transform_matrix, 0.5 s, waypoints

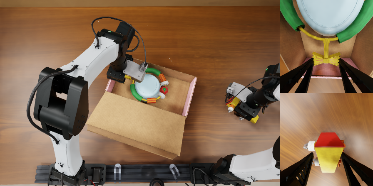R 243 -379 30, -1 0 -100, 79 -61 -1, 68. L 376 97 62, 1 -5 -100, -94 34 -2, 61. Camera 65 30 788, 30 0 -95, -1 -100 0
right matrix: 0.614 0.789 -0.009 0.243 0.789 -0.614 0.003 -0.379 -0.003 -0.009 -1.000 0.030; gripper: 0.068
left matrix: -0.336 -0.942 0.009 0.376 -0.941 0.335 -0.045 0.097 0.040 -0.023 -0.999 0.062; gripper: 0.061

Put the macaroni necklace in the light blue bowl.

right matrix: 0.613 0.790 -0.009 0.243 0.790 -0.613 0.003 -0.379 -0.003 -0.009 -1.000 0.030
left matrix: -0.319 -0.948 -0.007 0.372 -0.947 0.319 -0.030 0.103 0.031 -0.003 -1.000 0.054; gripper: 0.050
